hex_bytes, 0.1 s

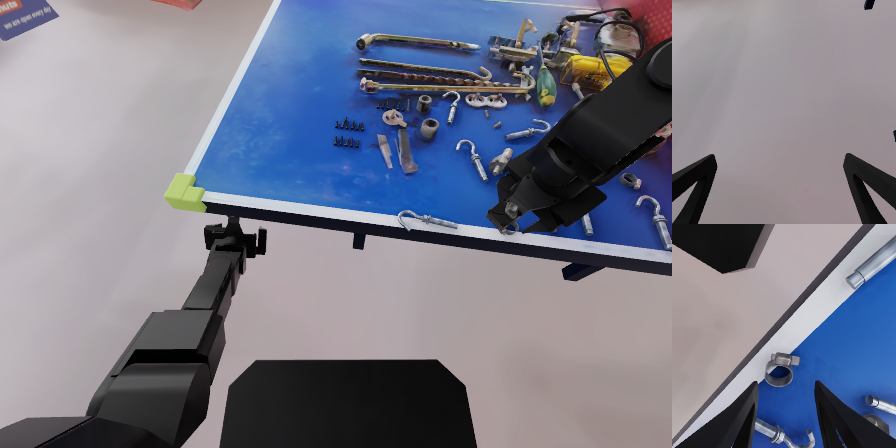R 269 381 233, 0 100 4, -54 -3 84, 44. L -257 696 386, -11 55 83, 98 18 1, 99. Base. Camera 407, 0 87 50, 100 0 0

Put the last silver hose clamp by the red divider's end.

80E7FE8208018117F78DD80080080080080080002A800800800
